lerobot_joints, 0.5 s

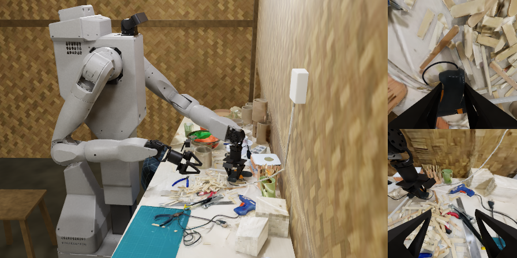R joints 30 -4 -3 125 -3 -27 -1, 449 -260 150, 93 -3 -37, -2 -100 4, 89. L joints 46 6 -64 -59 -39 22 80, 611 -100 32, -4 -7 -100, -92 38 1, 42. Camera 582 -1752 883, -10 93 -34, 99 10 0
{"right_j1.pos": 30.3, "right_j2.pos": -3.9, "right_j3.pos": -3.5, "right_j4.pos": 125.0, "right_j5.pos": -3.3, "right_j6.pos": -26.9, "right_j7.pos": -0.5, "right_grip.pos": 99, "left_j1.pos": 46.1, "left_j2.pos": 6.3, "left_j3.pos": -63.6, "left_j4.pos": -59.3, "left_j5.pos": -38.7, "left_j6.pos": 22.4, "left_j7.pos": 80.1, "left_grip.pos": 47}

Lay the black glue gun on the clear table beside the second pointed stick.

{"right_j1.pos": 30.3, "right_j2.pos": -3.9, "right_j3.pos": -3.5, "right_j4.pos": 125.0, "right_j5.pos": -3.3, "right_j6.pos": -26.9, "right_j7.pos": -0.5, "right_grip.pos": 99, "left_j1.pos": 51.6, "left_j2.pos": 12.0, "left_j3.pos": -65.4, "left_j4.pos": -71.8, "left_j5.pos": -35.4, "left_j6.pos": 28.6, "left_j7.pos": 88.1, "left_grip.pos": 0}
